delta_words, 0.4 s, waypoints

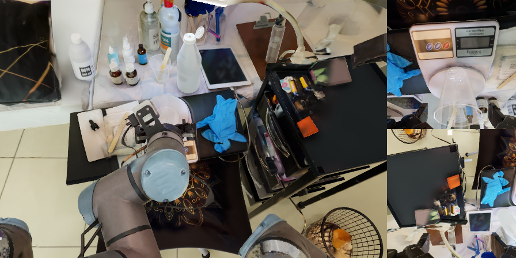R 336 329 332, -2 87 50, -100 2 -8, 87. L -48 611 360, -7 68 73, -100 0 -9, 88. Camera 752, 4 87 49, 100 -4 0

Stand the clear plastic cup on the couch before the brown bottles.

L left 2 down 41 away 14 tipaway 0
